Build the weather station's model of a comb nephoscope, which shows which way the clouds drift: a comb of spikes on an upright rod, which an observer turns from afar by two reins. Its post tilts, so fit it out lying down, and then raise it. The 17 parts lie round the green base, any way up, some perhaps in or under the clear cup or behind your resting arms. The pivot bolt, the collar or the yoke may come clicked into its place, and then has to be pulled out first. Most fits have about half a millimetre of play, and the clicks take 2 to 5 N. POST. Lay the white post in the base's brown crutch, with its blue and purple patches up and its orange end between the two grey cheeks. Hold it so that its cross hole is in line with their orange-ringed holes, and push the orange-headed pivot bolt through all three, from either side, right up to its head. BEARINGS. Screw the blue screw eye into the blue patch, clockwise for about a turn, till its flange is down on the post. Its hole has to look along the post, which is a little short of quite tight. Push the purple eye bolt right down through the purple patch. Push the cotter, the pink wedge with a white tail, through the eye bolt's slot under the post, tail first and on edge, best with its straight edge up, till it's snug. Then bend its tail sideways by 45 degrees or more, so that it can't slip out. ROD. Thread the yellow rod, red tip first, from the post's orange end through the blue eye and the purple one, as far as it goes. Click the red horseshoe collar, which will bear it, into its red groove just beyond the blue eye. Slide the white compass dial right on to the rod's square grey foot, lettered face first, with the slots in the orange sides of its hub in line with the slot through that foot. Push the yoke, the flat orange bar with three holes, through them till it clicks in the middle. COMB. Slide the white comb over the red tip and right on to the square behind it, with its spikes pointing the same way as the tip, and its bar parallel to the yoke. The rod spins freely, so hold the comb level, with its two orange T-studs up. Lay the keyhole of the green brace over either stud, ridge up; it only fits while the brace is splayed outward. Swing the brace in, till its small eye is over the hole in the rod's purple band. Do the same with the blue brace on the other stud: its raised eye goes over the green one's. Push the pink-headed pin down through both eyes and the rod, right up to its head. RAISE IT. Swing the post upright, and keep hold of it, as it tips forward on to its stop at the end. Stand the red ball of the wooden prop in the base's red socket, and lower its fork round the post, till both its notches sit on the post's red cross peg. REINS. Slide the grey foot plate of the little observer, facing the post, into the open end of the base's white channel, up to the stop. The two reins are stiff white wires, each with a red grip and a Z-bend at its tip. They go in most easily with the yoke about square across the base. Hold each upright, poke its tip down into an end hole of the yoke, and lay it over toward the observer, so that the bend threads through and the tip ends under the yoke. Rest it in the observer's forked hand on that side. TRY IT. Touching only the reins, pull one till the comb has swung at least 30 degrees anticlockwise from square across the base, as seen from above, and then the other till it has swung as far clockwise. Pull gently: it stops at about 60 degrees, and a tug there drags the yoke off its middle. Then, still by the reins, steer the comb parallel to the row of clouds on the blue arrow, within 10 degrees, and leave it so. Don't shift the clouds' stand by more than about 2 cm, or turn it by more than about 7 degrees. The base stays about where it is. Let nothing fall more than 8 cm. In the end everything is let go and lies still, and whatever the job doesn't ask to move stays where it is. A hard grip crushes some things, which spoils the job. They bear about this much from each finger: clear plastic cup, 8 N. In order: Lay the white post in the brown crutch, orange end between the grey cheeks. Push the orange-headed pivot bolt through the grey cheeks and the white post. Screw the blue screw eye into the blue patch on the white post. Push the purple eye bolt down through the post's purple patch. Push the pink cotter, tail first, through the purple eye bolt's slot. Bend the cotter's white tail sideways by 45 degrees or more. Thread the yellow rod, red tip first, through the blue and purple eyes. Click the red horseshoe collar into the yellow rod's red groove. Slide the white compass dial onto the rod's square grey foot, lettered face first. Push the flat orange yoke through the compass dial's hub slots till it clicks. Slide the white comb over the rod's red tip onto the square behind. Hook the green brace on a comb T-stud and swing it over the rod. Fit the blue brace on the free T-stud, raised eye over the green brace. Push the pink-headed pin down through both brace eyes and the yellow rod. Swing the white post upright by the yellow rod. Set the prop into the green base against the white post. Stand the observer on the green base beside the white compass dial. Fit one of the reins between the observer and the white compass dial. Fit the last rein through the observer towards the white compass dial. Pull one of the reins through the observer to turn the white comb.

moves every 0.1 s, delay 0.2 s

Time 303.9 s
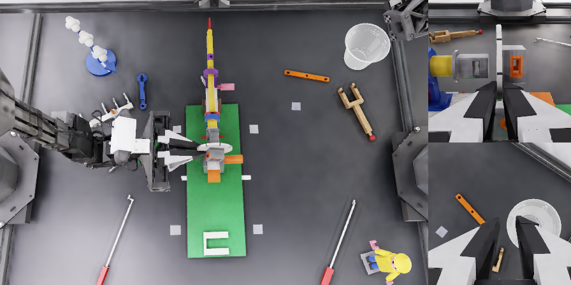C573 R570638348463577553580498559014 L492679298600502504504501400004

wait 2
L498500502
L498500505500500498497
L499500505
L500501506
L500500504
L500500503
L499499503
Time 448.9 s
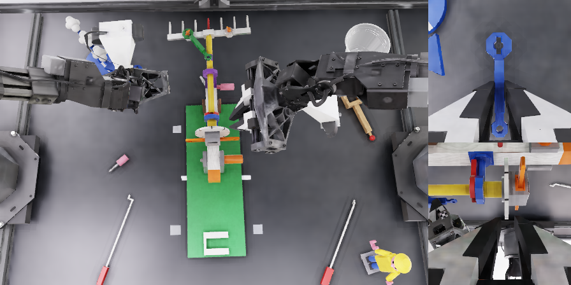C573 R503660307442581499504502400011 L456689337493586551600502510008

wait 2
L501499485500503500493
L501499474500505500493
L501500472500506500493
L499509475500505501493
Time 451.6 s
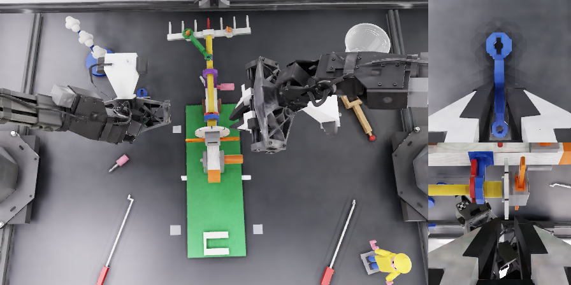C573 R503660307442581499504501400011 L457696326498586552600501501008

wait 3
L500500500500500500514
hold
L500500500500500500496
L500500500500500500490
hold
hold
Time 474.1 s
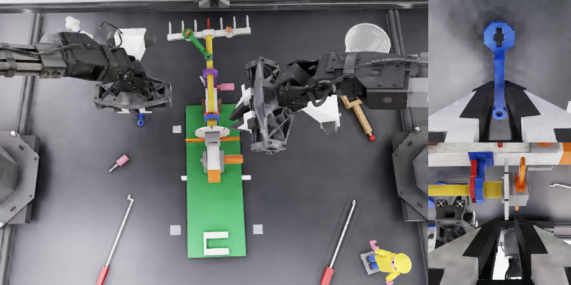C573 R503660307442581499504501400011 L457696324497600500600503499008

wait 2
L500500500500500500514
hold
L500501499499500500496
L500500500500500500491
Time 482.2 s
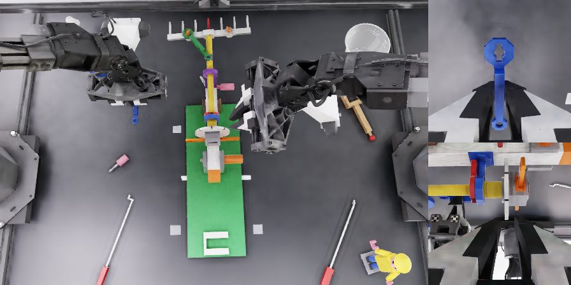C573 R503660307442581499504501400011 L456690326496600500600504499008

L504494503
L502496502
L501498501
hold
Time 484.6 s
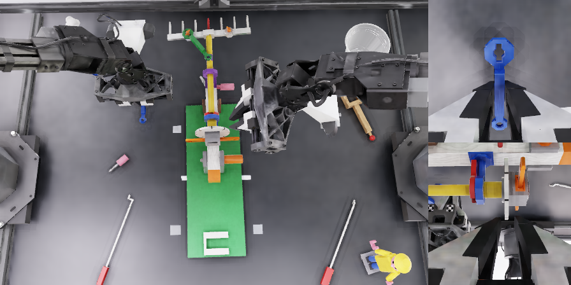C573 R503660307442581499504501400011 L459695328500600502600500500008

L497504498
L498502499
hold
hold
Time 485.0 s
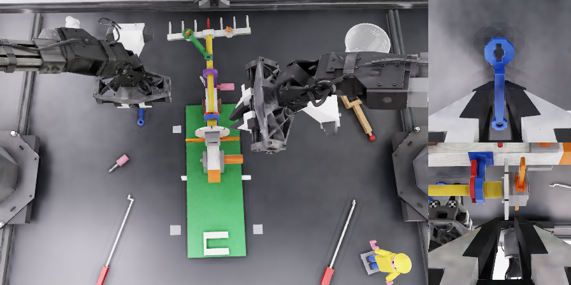C573 R503660307442581499504501400011 L457696327499600501600501499008

hold
L500500500500500500514
hold
L500500500500500499496
L500500500500500500490
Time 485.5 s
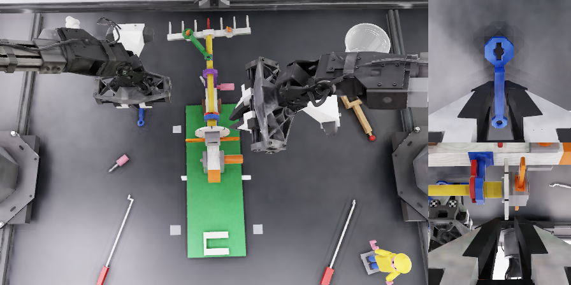C573 R503660307442581499504501400011 L457697327498600501600502499014

hold
hold
hold
hold
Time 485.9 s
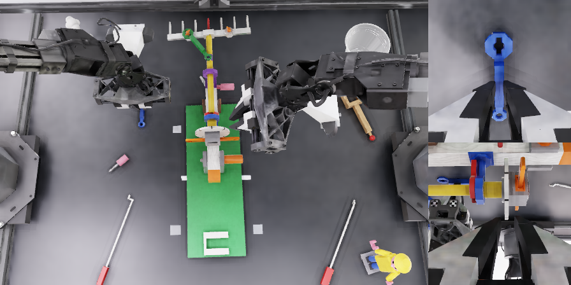C573 R503660307442581499504501400011 L457697327499600501600501499008

L501499500501500500509
L501499500501500500509
L501499500500500499506
hold
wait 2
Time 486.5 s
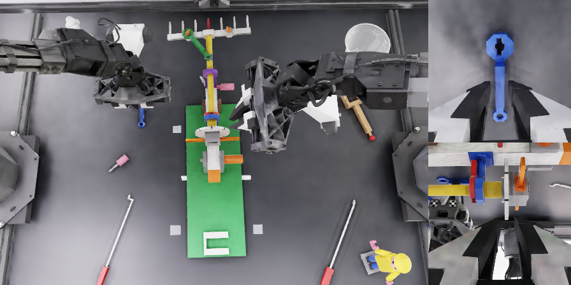C573 R503660307442581499504501400011 L457697327498600501600502500016

hold
L500494500
L500489499
L501482500
L501478501
L502473501
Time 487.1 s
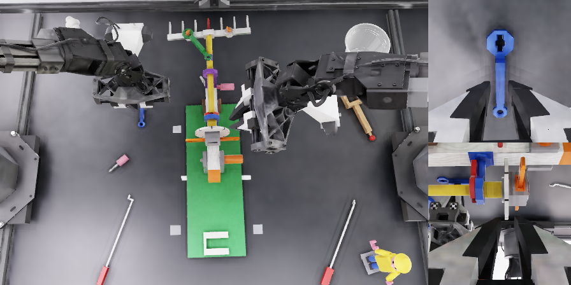C573 R503660307442581499504501400011 L457695327498600501600502500016

L503470501
L504478502
L504488502
L503495501
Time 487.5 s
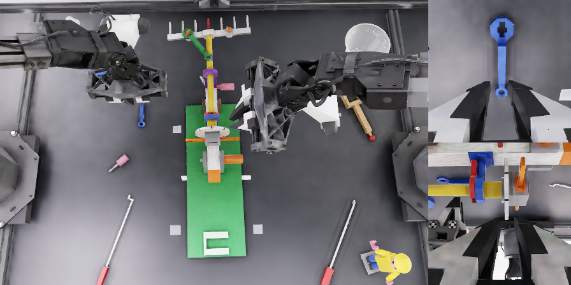C573 R503660307442581499504501400011 L456687327498600500600502500016

L503496501
L503496502
L503497501
L502498501
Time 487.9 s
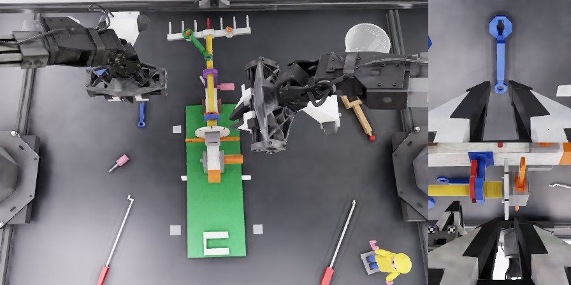C573 R503660307442581499504501400011 L457686327498600501600502500016

hold
hold
hold
hold
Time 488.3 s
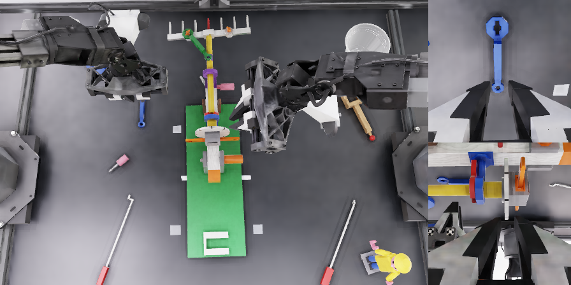C573 R503660307442581499504501400011 L457685327499600501600501500016

L500503500500500500505
L499506501500499500505
L499509501
L498508500
L496508499
L496508498
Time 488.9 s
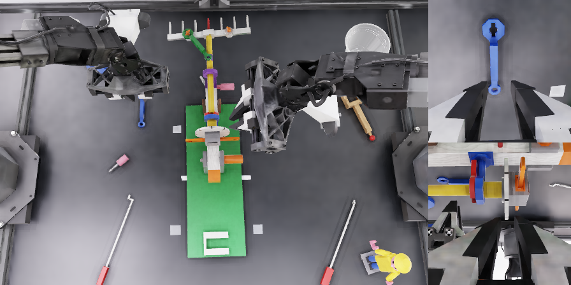C573 R503660307442581499504501400011 L458685327501600502600499500021

L495508498
L495508498
L496506499
L498503500
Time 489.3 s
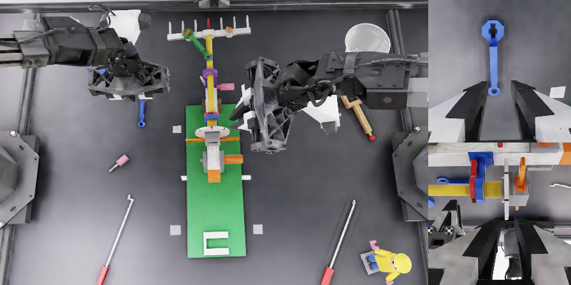C573 R503660307442581499504501400011 L458686327500600502600500500021

L499502500
hold
hold
hold
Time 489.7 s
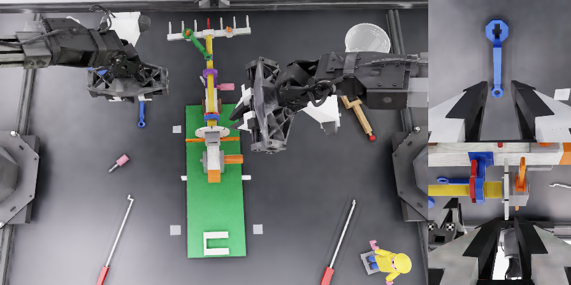C573 R503660307442581499504501400011 L457687327499600501600501500021

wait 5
L500510500
L500521500
L500524500
L500523500
L500518500
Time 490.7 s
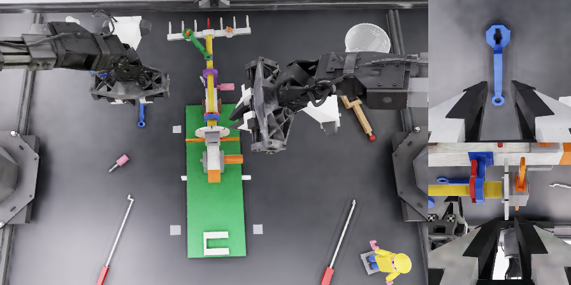C573 R503660307442581499504501400011 L457692327499600501600501500021

L500514500
L499509500
L500507500
L499504500
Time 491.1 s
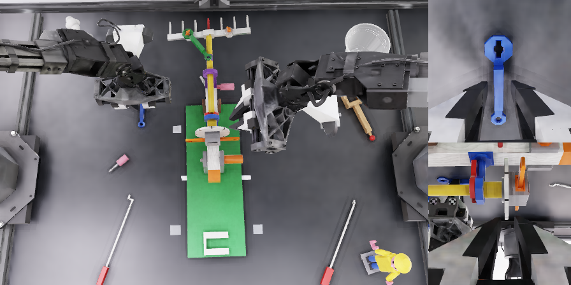C573 R503660307442581499504501400011 L457698327499600501600501500021

hold
hold
hold
L500500499500501500479
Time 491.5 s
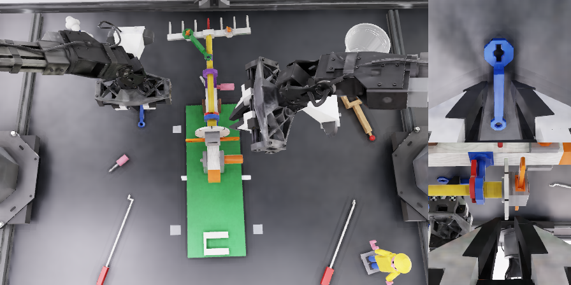C573 R503660307442581499504501400011 L457699327499600501600501500021

L500500499500500501479
L500500499500500501491
L500500500500501500493
L501500499500501500493
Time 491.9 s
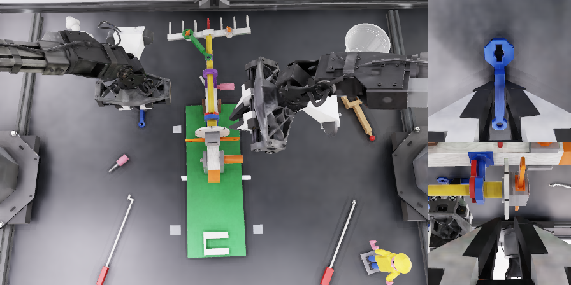C573 R503660307442581499504501400011 L457699327499600501600501501008

L500500499500501500493
L500494499
L500486500
L501478500
L503471502
L505470503
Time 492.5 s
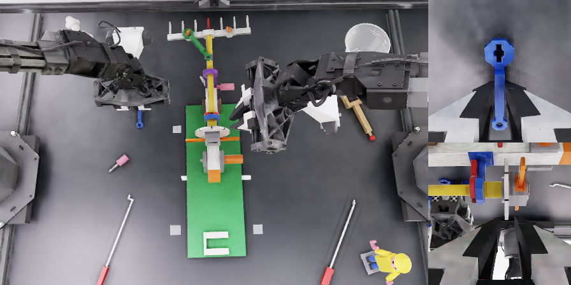C573 R503660307442581499504501400011 L456698327497600500600503500008

L506471504
L505480503
L505487503
L505491503
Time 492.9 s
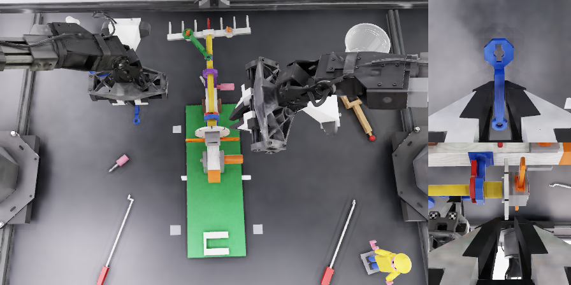C573 R503660307442581499504501400011 L456691327497600500600503500008

L505492503
L505492503
L504494502
L502496501
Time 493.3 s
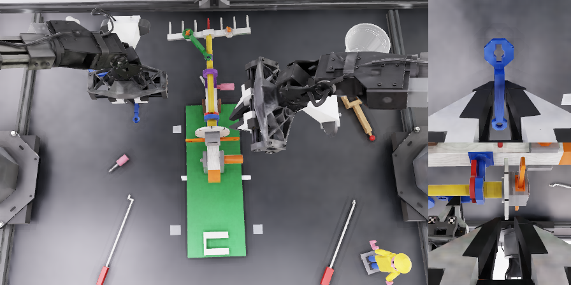C573 R503660307442581499504501400011 L456689327497600500600503500008

hold
hold
hold
hold
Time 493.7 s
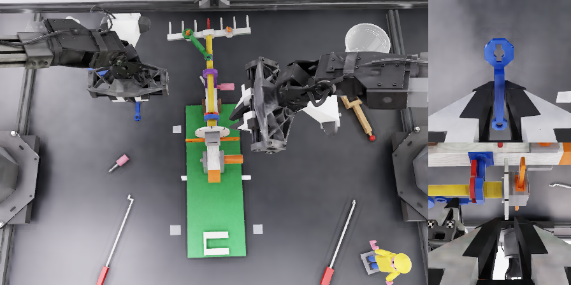C573 R503660307442581499504501400011 L457688327499600501600501500008

L501507500
L501512500
L500516500
L497517499
L496517497
L495516496
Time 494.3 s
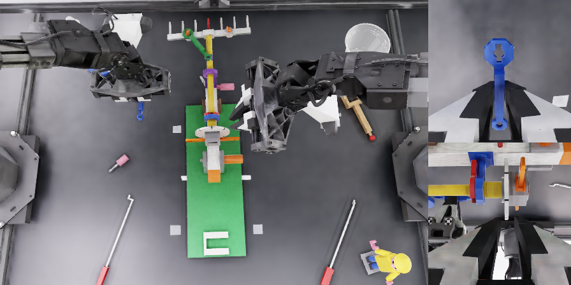C573 R503660307442581499504501400011 L458690328501600502600499500008

L495516497
L494514497
L494514496
L495514496
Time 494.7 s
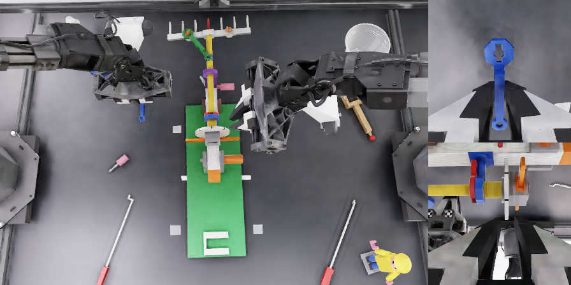C573 R503660307442581499504501400011 L459693328501600502600499500008

L494513497
L494510496
L494508496
L494508497
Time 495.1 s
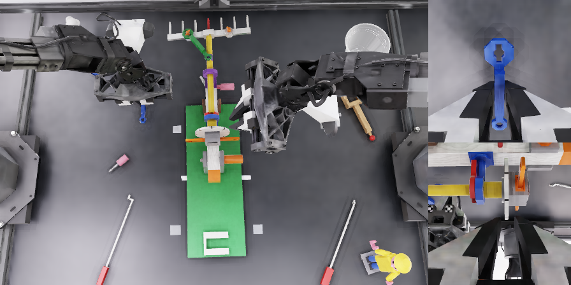C573 R503660307442581499504501400011 L459694328501600502600499500008

L494508497
L494508496
L495506498
L497504498
L499502499
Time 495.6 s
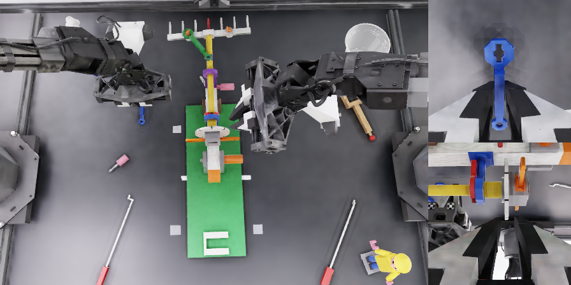C573 R503660307442581499504501400011 L458696328499600501600501500008

hold
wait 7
L500500500500500500514
hold
L500500500500500500496
